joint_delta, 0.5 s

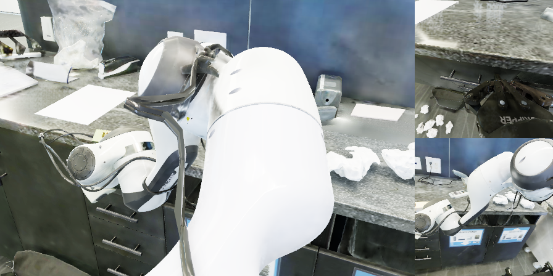R joints 22 68 32 -81 -122 137 -61, 595 547 -76, 76 16 -63, 21 -98 0, 3. Camera -143 -21 571, 78 38 -49, 43 -90 0

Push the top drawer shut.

R500536500552514519470499
